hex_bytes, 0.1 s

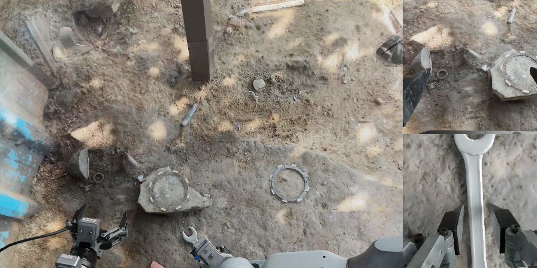R 19 1207 4, -19 96 19, 71 0 70, 28. L -237 992 117, 12 60 79, 99 0 -15, 101. Camera 1222, 0 96 30, 100 0 0

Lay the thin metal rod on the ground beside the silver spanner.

82F8257A3800800800B5D800800800800800800000
